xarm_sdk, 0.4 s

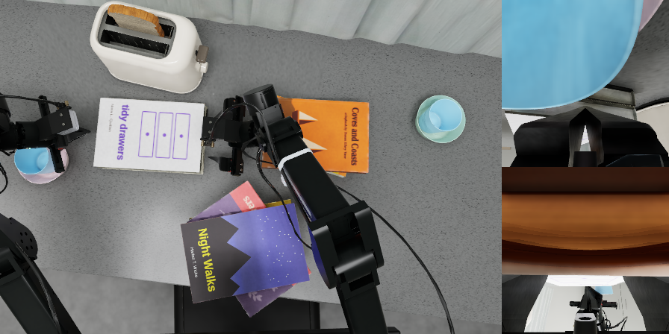R 466 55 59, 4 71 -71, -100 7 2, 83. L 482 352 58, 18 -66 -73, 96 28 -2, 0. Camera 310 -9 961, 10 -2 -99, -1 -100 2
right.set_servo_cartesian([465.9, 55.3, 58.7, 178.1, 45.0, -95.6])
right.set_gripper_position(844)
left.set_servo_cartesian([482.3, 351.8, 58.4, -178.7, 43.0, 107.2])
left.set_gripper_position(0)

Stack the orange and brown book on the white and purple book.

right.set_servo_cartesian([461.3, 30.2, 114.6, 177.5, 45.2, -96.4])
right.set_gripper_position(850)
left.set_servo_cartesian([478.0, 326.5, 114.0, -178.4, 43.6, 106.7])
